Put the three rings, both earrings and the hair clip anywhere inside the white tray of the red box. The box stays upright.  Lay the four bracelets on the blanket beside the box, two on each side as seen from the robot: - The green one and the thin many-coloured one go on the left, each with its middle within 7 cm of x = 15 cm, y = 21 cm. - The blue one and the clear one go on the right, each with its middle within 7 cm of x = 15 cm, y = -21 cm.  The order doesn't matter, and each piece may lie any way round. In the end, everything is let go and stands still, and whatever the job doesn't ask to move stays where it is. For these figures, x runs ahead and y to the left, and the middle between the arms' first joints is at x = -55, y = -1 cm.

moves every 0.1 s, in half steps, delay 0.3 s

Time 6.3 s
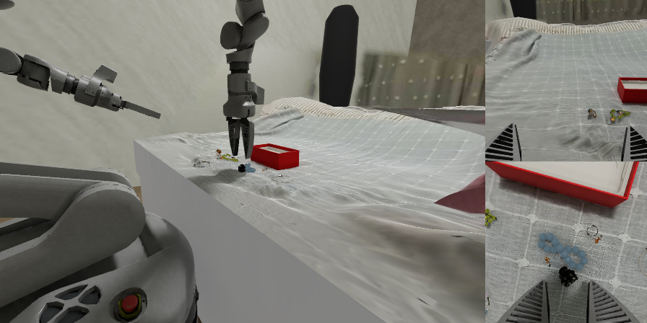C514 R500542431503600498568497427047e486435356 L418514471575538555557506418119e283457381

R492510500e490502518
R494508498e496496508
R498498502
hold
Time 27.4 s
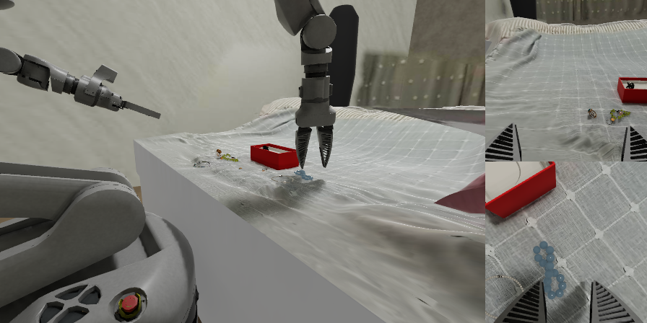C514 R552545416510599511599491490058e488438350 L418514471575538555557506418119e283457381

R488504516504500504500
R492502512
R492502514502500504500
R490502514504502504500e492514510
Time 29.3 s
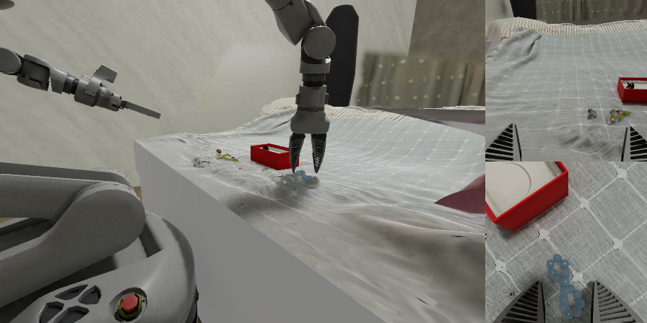C514 R549550421506599516599495488058e485445353 L418514471575538555557506418119e283457381

R496506502e492506514
R496504502e492504514
R496502504500498502495e494500512
R496504500500498502495e494498512
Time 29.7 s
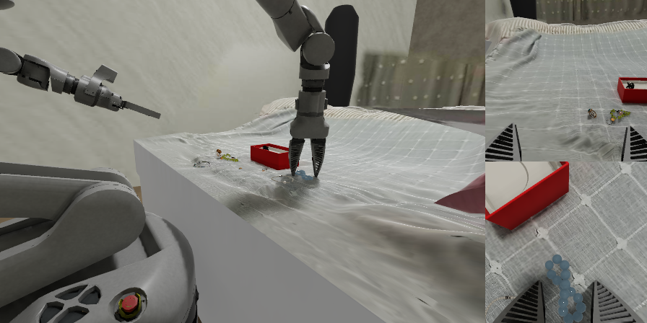C514 R549553419506599515599496487058e484448354 L418514471575538555557506418119e283457381

R500500500500500500500
R500500500
R500498500
R500496502
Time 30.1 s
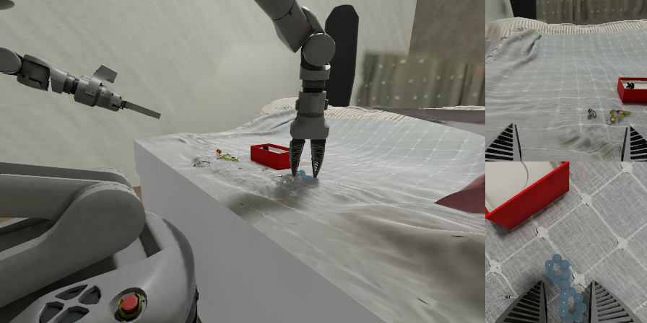C514 R549554419505599515599497487053e484449354 L418514471575538555557506418119e283457381

R500494502
R502494502
R502496502
R500496504
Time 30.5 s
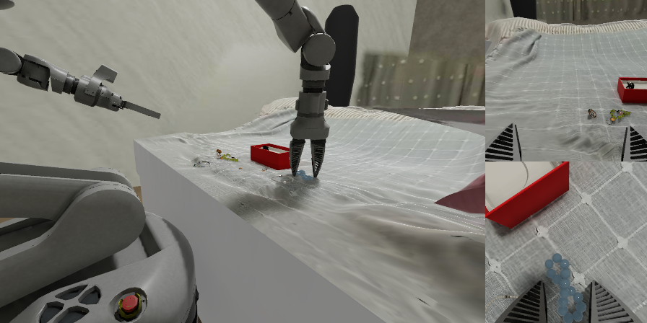C514 R549554419505599515599496488053e484449354 L418514471575538555557506418119e283457381

R498498504500498502500
R498498502500498502495e490510516
R498502500500498500495
R494506496500502502492
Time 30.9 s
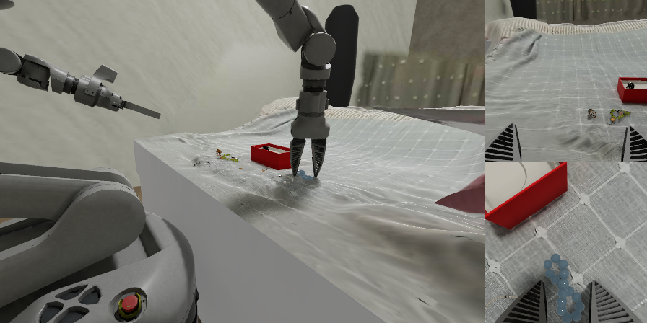C514 R549552419505599515599497487053e484449354 L418514471575538555557506418119e283457381

R500500500500502502492e494504512
R502498500498500500492e494502512
R498494510502498500492
R498494510502498500492
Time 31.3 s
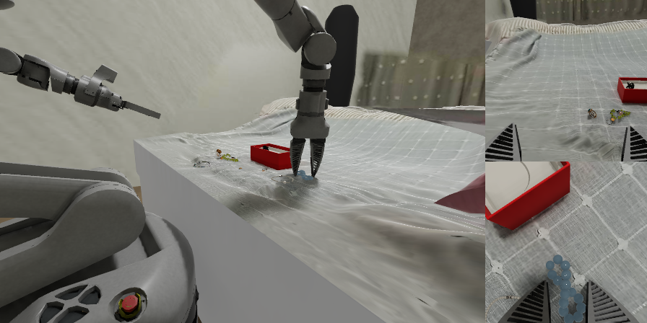C514 R549554418505599514599497487040e483449355 L418514471575538555557506418119e283457381

R502496506502498500492
R500498502500498500492
R498502502500500500492
R498502500500500500495
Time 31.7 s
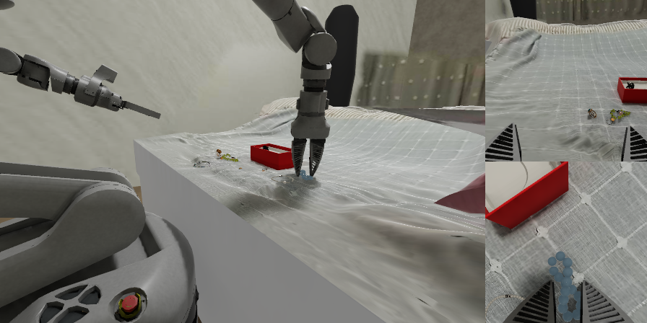C514 R549553419505599515599497487028e483449355 L418514471575538555557506418119e283457381

R498502500500500500492
R498502498500500500495
R498502498500500500495
R498494498500502502506e500498502
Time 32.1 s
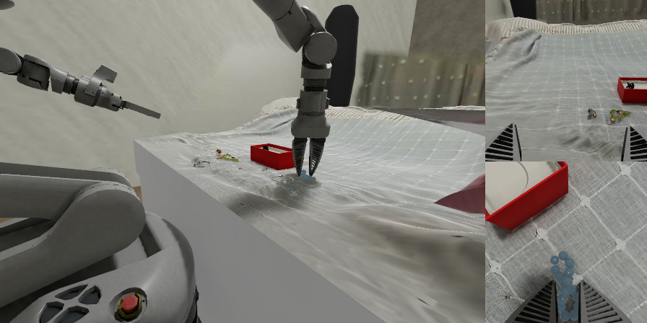C514 R549553419505599515599497488026e483449355 L418514471575538555557506418119e283457381

R498486498e502492500
R502470498
R504454500
R508466502
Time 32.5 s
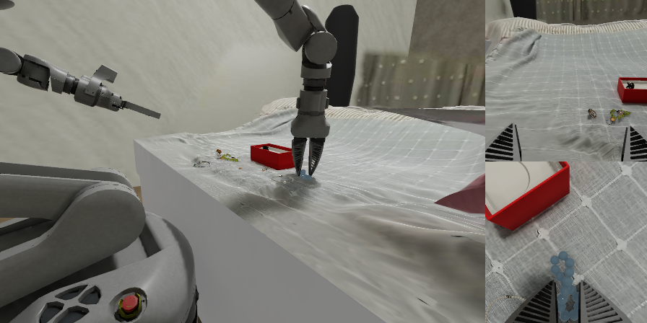C514 R548552419504599515599498488026e484448354 L418514471575538555557506418119e283457381

R508482502
R504492500
R502494500
R502494500
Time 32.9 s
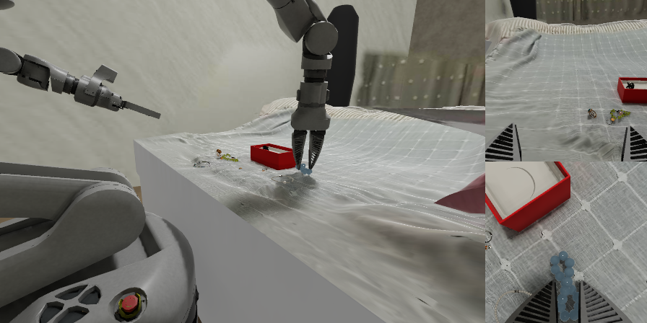C514 R549547419504599515599498488026e485445353 L418514471575538555557506418119e283457381

R504494502
R504496502
hold
hold
